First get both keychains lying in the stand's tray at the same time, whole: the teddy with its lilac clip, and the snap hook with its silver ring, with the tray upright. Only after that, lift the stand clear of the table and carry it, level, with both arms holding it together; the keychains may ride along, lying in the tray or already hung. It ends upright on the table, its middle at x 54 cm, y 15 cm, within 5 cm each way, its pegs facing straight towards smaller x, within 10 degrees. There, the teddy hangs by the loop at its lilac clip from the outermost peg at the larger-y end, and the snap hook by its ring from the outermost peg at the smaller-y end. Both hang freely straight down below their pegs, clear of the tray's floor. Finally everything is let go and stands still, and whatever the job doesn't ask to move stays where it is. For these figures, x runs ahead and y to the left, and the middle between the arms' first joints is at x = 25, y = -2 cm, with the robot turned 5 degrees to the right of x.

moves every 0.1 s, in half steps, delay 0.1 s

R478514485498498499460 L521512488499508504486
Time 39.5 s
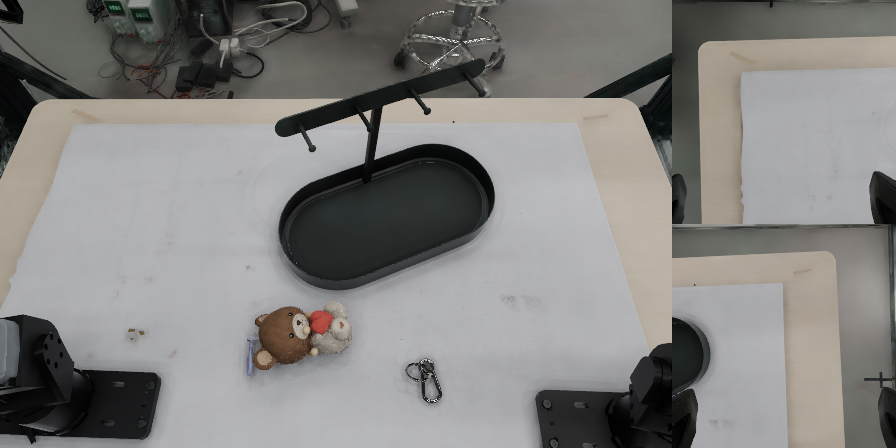C561 R592565335500589546600502496099 L414567344503590544600499494098

R457530472496498499460 L543524478496516507486
R441536460498498499474 L558528468496522511493
R460516468503502499492 L541512475503516511500
R462516467503504499500 L539510475505514512500
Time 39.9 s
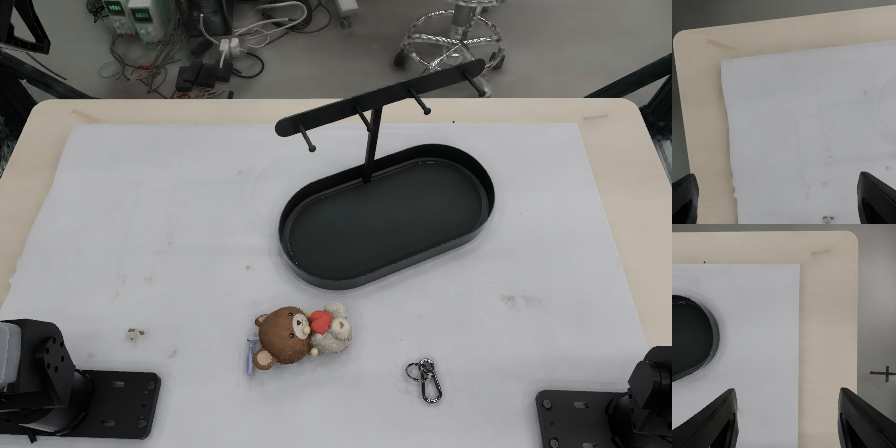C561 R584571331497591542600503500054 L421572341505592538599501484085

R456526467501502498500 L542516473502516513500
R444534459 L554524469500520513500
R461522471503506499500 L536514478503512511500
R465520470503508499500 L536514480503512511500
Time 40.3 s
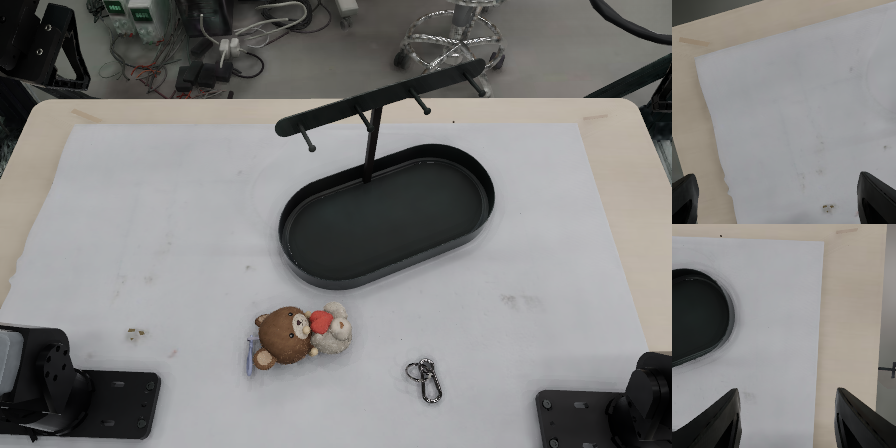C561 R575577324496592540600503504052 L430577336505593535596506471085

R460526468501506496500 L541518477503514511500
R449534461 L551524470502518513500
R467522473503508499500 L536516478503512509500
R469524471503512499500 L534516477503510509500
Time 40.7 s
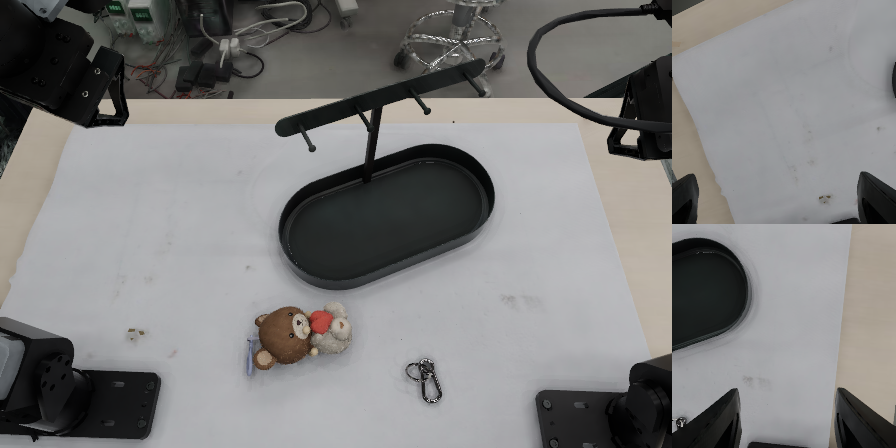C561 R565583317496593537600501508052 L440582330504595531590510458085

R464528468503510499500 L539518475503512509500
R454536460502508501500 L550524468503518511500
R470524474504512501500 L534516477504510508500
R471524472504512501500 L534516477504510508500
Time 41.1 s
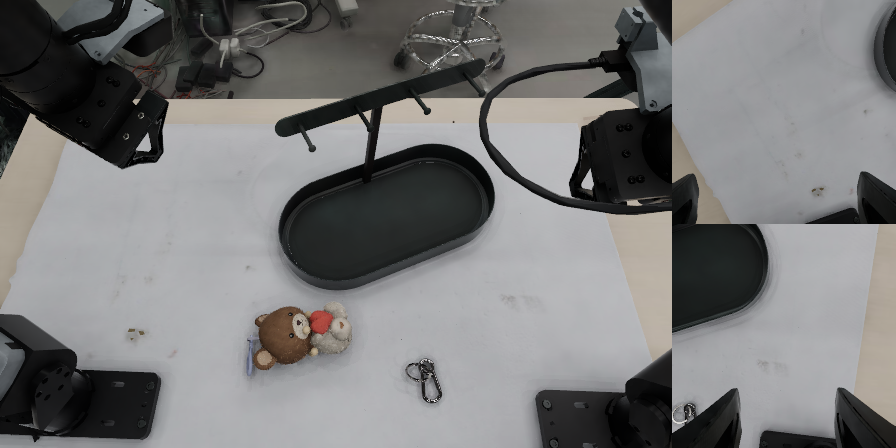C561 R558589311497594534599500510052 L447587326502596528584514448085

R467528466504510501500 L540520473503514509500
R459536458504508501500 L549528465503518511500
R473522473506512502500 L534520477504510508500
R475522473505514504500 L534524477501510509500
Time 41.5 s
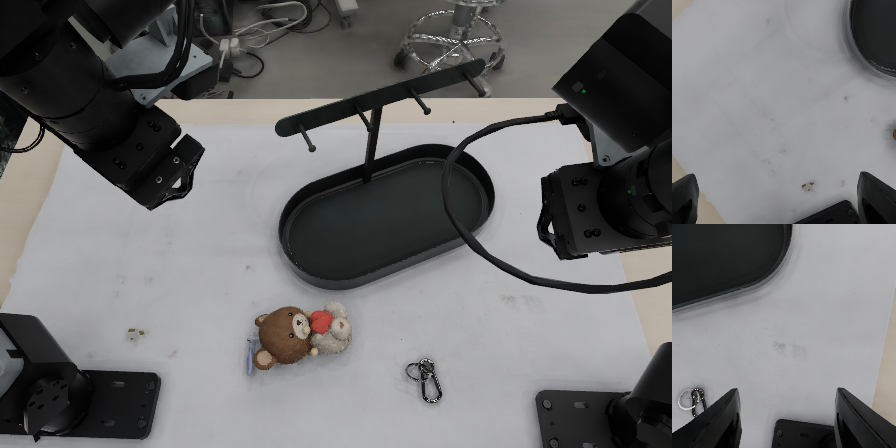C561 R551596302497595532599498512052 L455591319500596526576517437085

R469528465505510504500 L541526471501514509500
R462538454503508503500 L549534463501518511500
R474526471503510503500 L535524475501510509500
R475526471503512503500 L533524475501510509500
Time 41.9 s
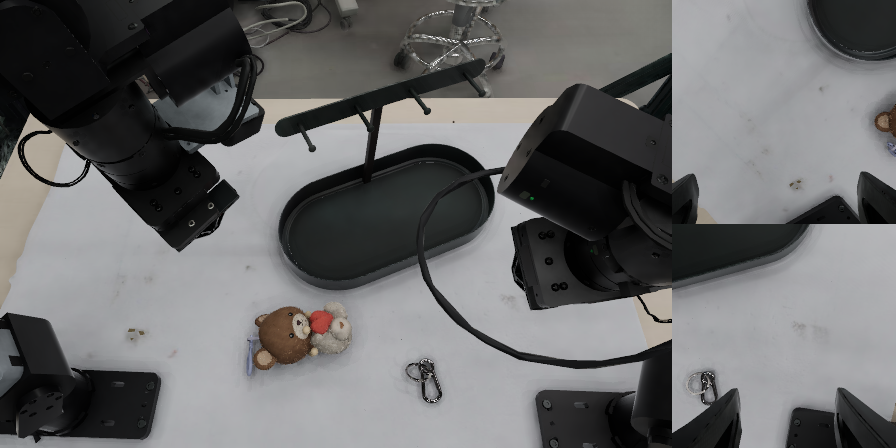C561 R546601295497595531599498514052 L461596313498597524568519430085

R470532463503510503500 L537526468501514509500
R463540451501506503500 L545534458499520510500
R475528467503510503500 L532524470502512507500
R475528465503510503500 L533524468502512507500
